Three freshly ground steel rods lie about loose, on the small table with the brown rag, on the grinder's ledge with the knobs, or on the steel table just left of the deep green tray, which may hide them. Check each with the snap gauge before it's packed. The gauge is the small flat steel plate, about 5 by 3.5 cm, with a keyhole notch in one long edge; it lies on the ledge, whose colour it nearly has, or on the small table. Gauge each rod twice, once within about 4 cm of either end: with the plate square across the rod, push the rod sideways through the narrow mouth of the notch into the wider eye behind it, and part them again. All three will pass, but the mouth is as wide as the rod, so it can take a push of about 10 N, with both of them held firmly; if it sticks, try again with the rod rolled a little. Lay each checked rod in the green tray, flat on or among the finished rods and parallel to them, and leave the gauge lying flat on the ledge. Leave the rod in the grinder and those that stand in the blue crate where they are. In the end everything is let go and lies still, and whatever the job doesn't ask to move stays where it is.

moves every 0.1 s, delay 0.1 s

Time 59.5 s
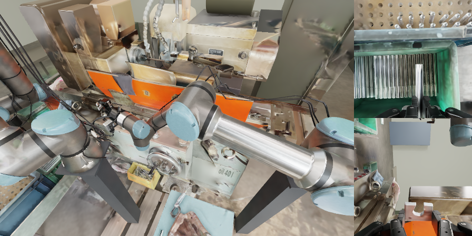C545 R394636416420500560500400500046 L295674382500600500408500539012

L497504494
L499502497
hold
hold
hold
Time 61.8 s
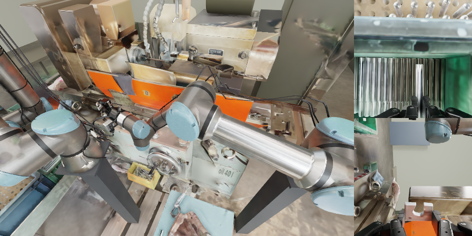C545 R394636416420500560500400500046 L294692381500600500407500536012

L499523499
L499523499
L500521499
L500518499
L500514500
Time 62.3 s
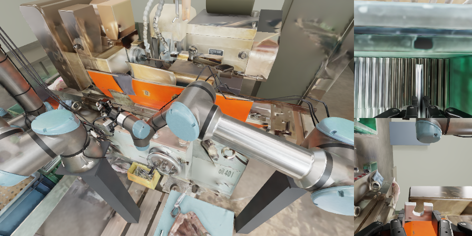C545 R394636416420500560500400500046 L294699381500600500407500536012

L500509500
L500506500500499500519
L500503500500499500519
L500501500500499500519
L499500500500500500519
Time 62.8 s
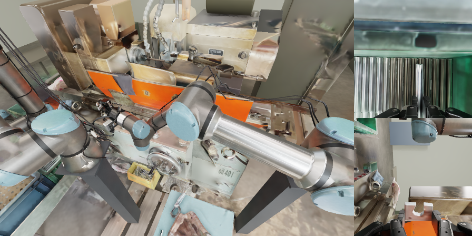C545 R394636416420500560500400500046 L294701381500600500406500535022

L500499500500500500509
L500498500
L500492500
L500485500
L500463500500500500518
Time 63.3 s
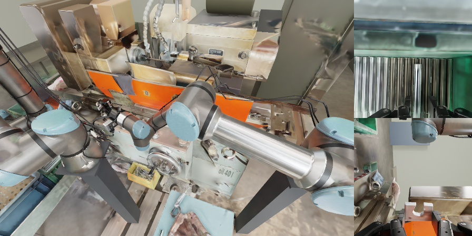C545 R394636416420500560500400500046 L294700381500600500406500535031

L500442500500500500518
L500425499500500500518
L500414499500500500518
L519420501
L539428502
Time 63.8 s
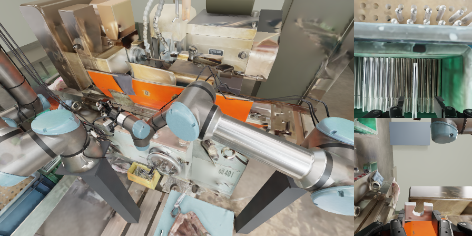C545 R394636416420500560500400500046 L294681381500600500406500535049

L557437504
L569444505
L574447505
L577449505
L559462503
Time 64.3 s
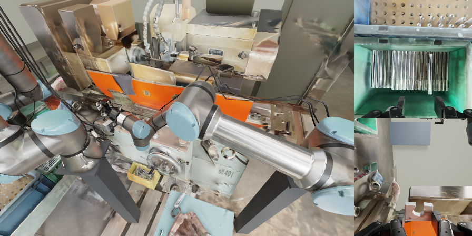C545 R394636416420500560500400500046 L312662383500600500406500535049

L560463503
L561462503
L568458504
L573455505
L576453505
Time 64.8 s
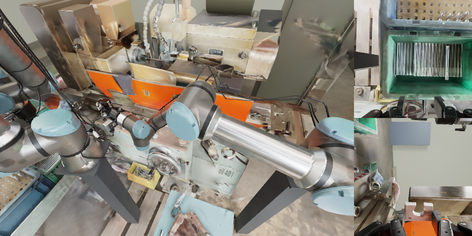C545 R394636416420500560500400500046 L331650385500600500406500535049

L577453505
L578452504
L578452504
L578452503
L578452503
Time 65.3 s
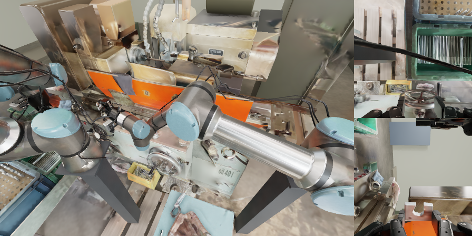C545 R394636416420500560500400500046 L355635387500600500406500535049

L578452503
L578451504
L578451504
L577450504
L577450504
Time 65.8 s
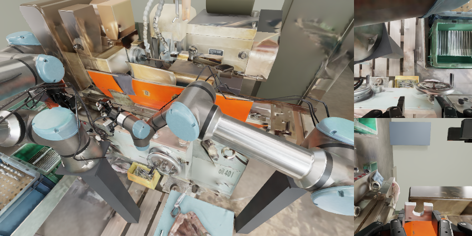C545 R394636416420500560500400500046 L379620389500600500406500535049

L577450504
L577449504
L559461502
L559461503
L560461503
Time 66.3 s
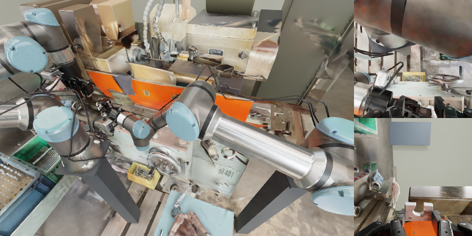C545 R394636416420500560500400500046 L400606390500600500406500535049

L567457504
L566458505
L563460504
L553467504
L543473503
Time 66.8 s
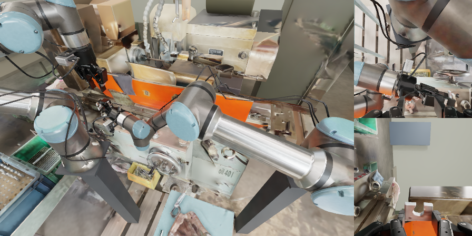C545 R394636416420500560500400500046 L419594392500600500406500535049

L529481502
L518488501
L510493501
L505497500
L502499500
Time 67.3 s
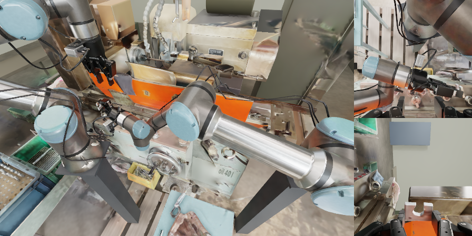C545 R394636416420500560500400500046 L426590392500600500406500535049

hold
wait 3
L503501499
L512504496
L525509490
L540516481
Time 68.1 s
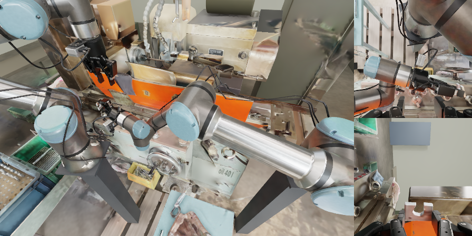C545 R394636416420500560500400500046 L428590392500600500406500535049

L553523470500499500500
L564528458
L569533445
L569536432
L565538421
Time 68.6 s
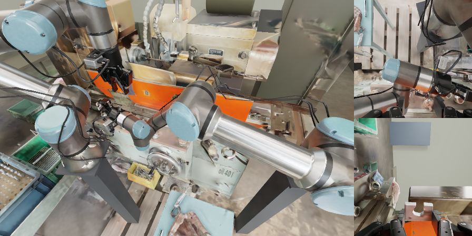C545 R394636416420500560500400500046 L446597381500600500406500534049

L557538413
L546537410
L535535412
L524531419
L515526432
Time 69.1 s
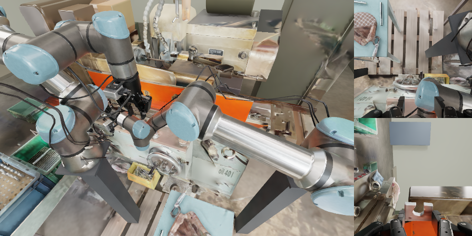C545 R394636416420500560500400500046 L462608355500600500406500534049

L508520449
L504513467
L501508481
L500505490
L499503496
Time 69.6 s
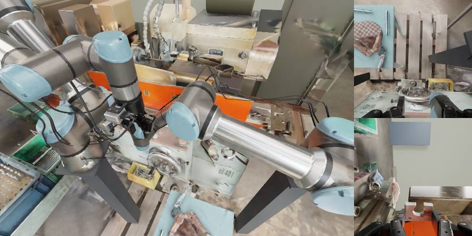C545 R394636416420500560500400500046 L464612343500600500406500534049

L499502498
hold
hold
hold
hold
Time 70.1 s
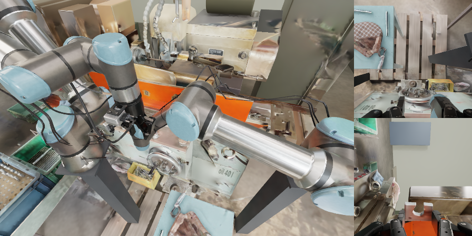C545 R394636416420500560500400500046 L464613342500600500406500534049

L502501498
L509504492
L518510481
L528518467
L537527453
L543538439
L546549426
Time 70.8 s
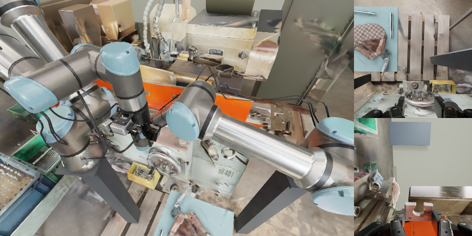C545 R394636416420500560500400500046 L471618334500600500406500534049

L544561416
L539573409
L531583405
L521567426
L513573428
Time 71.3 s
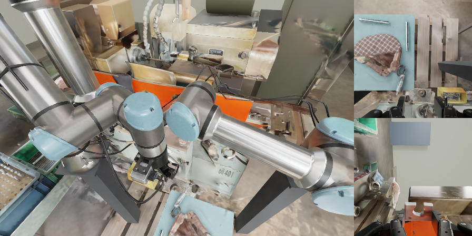C545 R394636416420500560500400500046 L483638308500600500406500534049

L505579430
L497588429
L489594431
L483593438
L478588448
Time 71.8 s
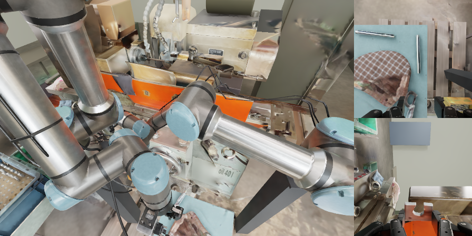C545 R394636416420500560500400500046 L483663287500600500406500534049

L477578459
L479564470
L483547480
L489530488
L494518493
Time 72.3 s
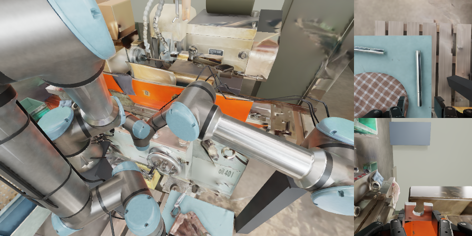C545 R394636416420500560500400500046 L477683277500600500406500534049

L497509496
L499505497
L500502498
hold
hold
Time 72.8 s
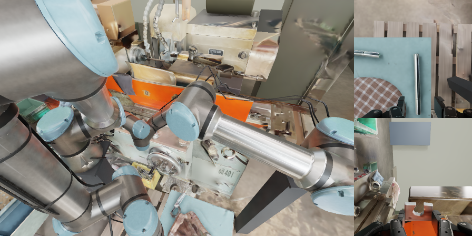C545 R394636416420500560500400500046 L476685276500600500406500534049

hold
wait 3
L499504498500499500484
L498509495500498500484
L497513493500498500484
L496515491
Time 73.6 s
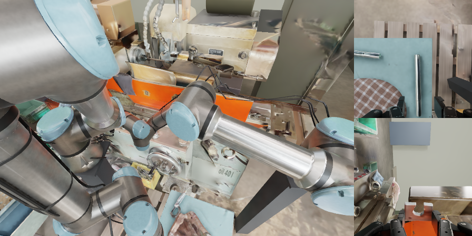C545 R394636416420500560500400500046 L476686275500600500406500533034

L496517490500498500500
L496517489
L496518491500498500500
L497518492
L498518495
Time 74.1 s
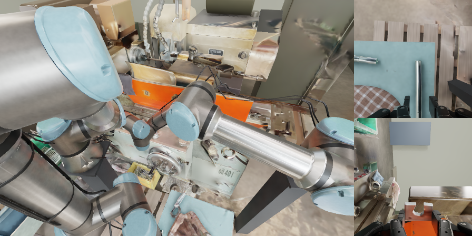C545 R394636416420500560500400500046 L475692272500600500405500532033

L499518497
L499516498
L499514499
L499510500
L500506500
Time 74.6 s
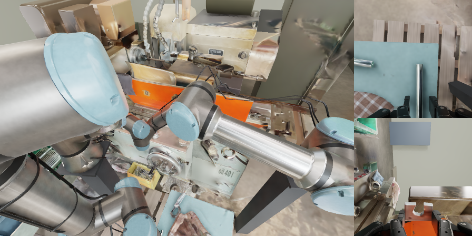C545 R394636416420500560500400500046 L474696272500600500405500531033

L500503500500500500468
L500501500500500500468
L500501500500500500468
hold
L500500500500500500483
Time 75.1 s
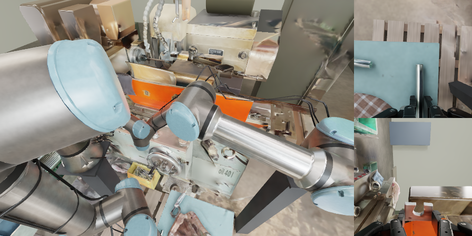C545 R394636416420500560500400500046 L474697272500600500405500531011

L500500500500500500489
L500495500500500500489
L500490500500500500489
L500473500
L500456500
L500438500
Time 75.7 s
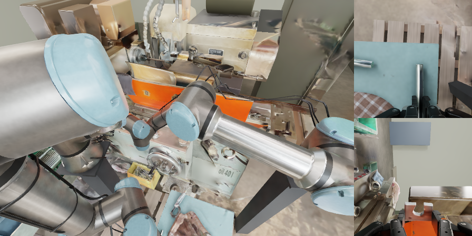C545 R394636416420500560500400500046 L474694272500600500405500531011

L500424501
L493425519500495500490
L486429538500491500490
L479435555500487500490
L475440566500485500490
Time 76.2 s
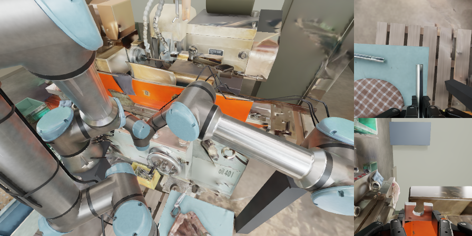C545 R394636416420500560500400500046 L473672276500600500404500527011

L480456554500488500490
L479457556500487500490
L478457559500486500490
L476453565500485500490
L473449571500483500490
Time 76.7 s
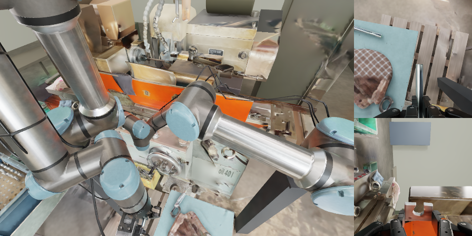C545 R394636416420500560500400500046 L466658294500600500401500513011

L479461556500487500490
L478461557500487500490
L477460559500486500490
L475455565500485500490
L473450571500484500490
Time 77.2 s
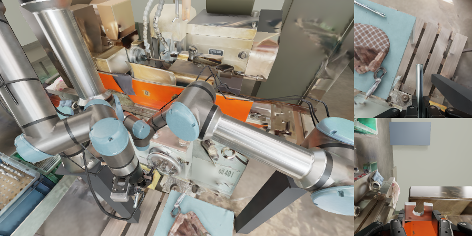C545 R394636416420500560500400500046 L459644312500600500400500498011

L479462556500487500490
L478461558500487500490
L477459559500486500490
L475453565500485500490
L473449570500484500490
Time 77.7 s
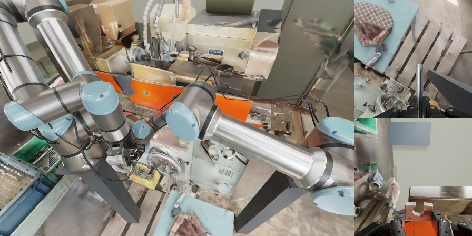C545 R394636416420500560500400500046 L453631330500600500401500483011

L478460555500487500490
L477459557499487500490
L477458558499486500490
L475453564499485500490
L472449569500484500490
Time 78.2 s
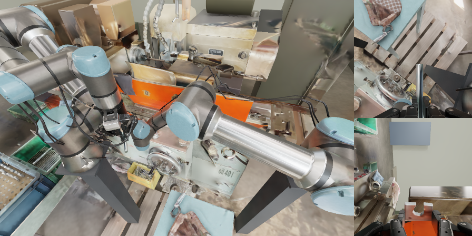C545 R394636416420500560500400500046 L446618349500600500405500469011

L477460554500487500490
L476458555500487500490
L476457557500486500490
L474452564500485500490
L473449569500484500490
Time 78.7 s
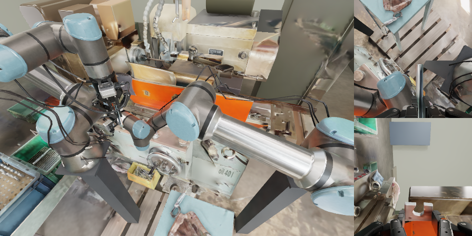C545 R394636416420500560500400500046 L439605367500600500411500455011

L478460554500488500490
L479463550500489500490
L481466546500489500490
L483471541500490500490
L485474536500491500490
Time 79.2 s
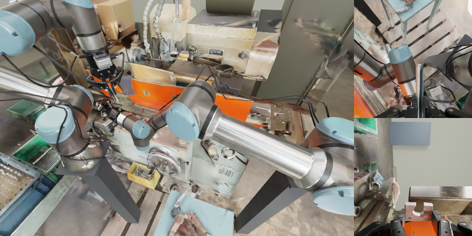C545 R394636416420500560500400500046 L433592383500600500417500444011

L490482525500494500490
L494488516500496500490
L496493509
L498496505
L499498502
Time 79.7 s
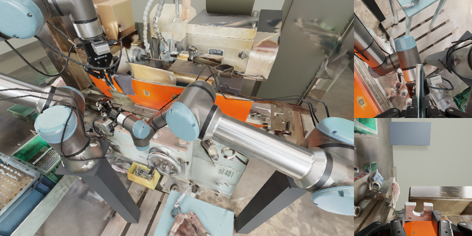C545 R394636416420500560500400500046 L431588389499600500421499439011

hold
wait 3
L498502502
L493505507500497500490
L485511514500493500490
L474518522500487500490
